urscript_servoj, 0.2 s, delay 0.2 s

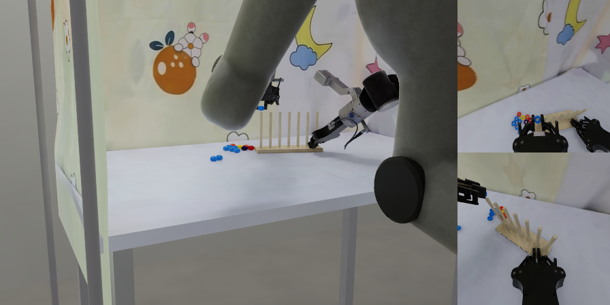R joints 5 15 -16 -95 18 42 -5, 531 -154 22, 78 19 -60, 24 -97 1, 3. L joints -37 7 40 -81 -39 52 18, 590 -24 131, 71 -36 -61, -46 -89 0, 16. Camera -563 626 271, 88 -42 -20, -43 -90 0
servoj([0.0938, 0.2582, -0.2803, -1.6510, 0.3120, 0.7245, -0.0911]) # right
rq_move(242) # right
servoj([-0.6436, 0.1260, 0.6899, -1.4212, -0.6883, 0.9114, 0.3162]) # left
rq_move(197) # left

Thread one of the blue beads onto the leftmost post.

servoj([0.0937, 0.2552, -0.2827, -1.6452, 0.3137, 0.7340, -0.0915]) # right
servoj([-0.6633, 0.1538, 0.7431, -1.4031, -0.7555, 0.8680, 0.3485]) # left
rq_move(251) # left
